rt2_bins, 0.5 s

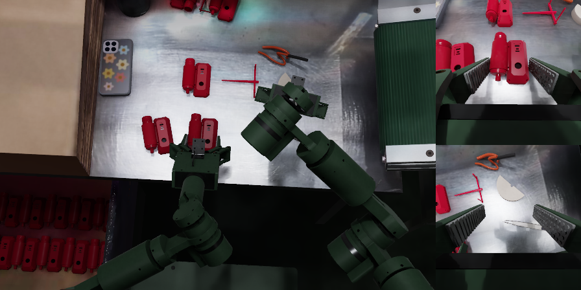R 540 -167 100, 38 -9 -92, -23 -97 0, 84. L 470 31 19, 67 -1 -74, -1 -100 0, 69. Camera 68 -27 1157, 33 2 -95, 5 -100 0

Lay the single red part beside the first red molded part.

0 127 125 127 128 128 128 0 128 128 124 128 128 128 68
